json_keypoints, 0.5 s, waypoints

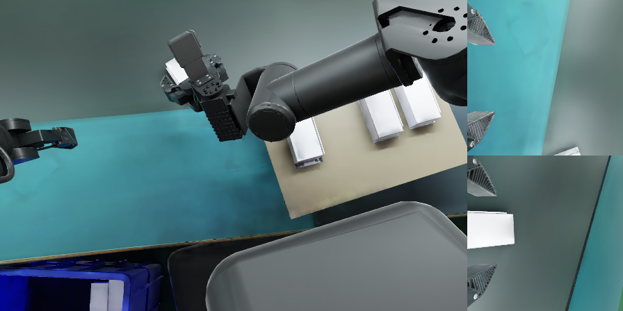R 506 73 61, 66 23 -71, 33 -94 0, 85. L 340 323 238, 18 1 -98, 7 -100 0, 85. Camera 148 47 867, 18 -4 -98, -21 -98 0
{"right": {"points": [426.8, 45.0, 146.6, 489.1, 122.3, 61.1, 523.8, 22.9, 61.3]}, "left": {"points": [317.8, 320.9, 356.0, 343.5, 270.1, 237.9, 335.9, 375.2, 238.1]}}

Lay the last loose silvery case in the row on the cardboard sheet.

{"right": {"points": [427.2, 49.0, 133.2, 489.5, 127.9, 48.9, 525.3, 28.3, 48.6]}, "left": {"points": [317.7, 320.6, 355.9, 343.5, 269.5, 237.9, 335.7, 375.4, 238.1]}}
